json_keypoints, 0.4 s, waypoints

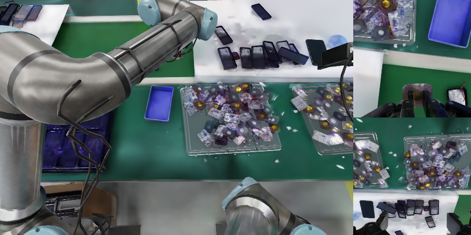R 368 -361 419, 48 -1 -88, 2 100 0, 87. L 705 -7 123, -1 0 -100, -13 99 0, 18. Camera 69 -7 756, 46 1 -89, -1 -100 -1
{"right": {"points": [310.7, -360.0, 523.7, 367.6, -414.5, 418.5, 369.3, -307.2, 418.5]}, "left": {"points": [705.8, -7.0, 243.2, 702.6, 11.8, 123.2, 707.5, -25.4, 123.1]}}

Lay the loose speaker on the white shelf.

{"left": {"points": [685.3, -131.1, 231.8, 684.6, -120.8, 111.8, 684.7, -140.9, 111.8]}}
